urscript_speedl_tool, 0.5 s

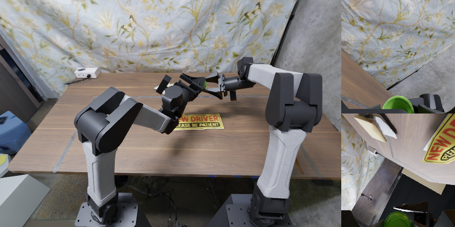R 129 415 567, -90 37 23, -2 49 -87, 42. L 115 407 563, 38 -16 91, 39 -87 -32, 64. Camera 623, -1 72 69, 100 2 0

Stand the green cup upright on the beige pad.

speedl(in_tool([-0.001, -0.001, 0.000, 0.00, 0.00, 0.00]), a=5) # right
rq_move(129) # right
speedl(in_tool([0.001, 0.000, 0.000, 0.01, 0.00, 0.00]), a=5) # left
rq_move(120) # left
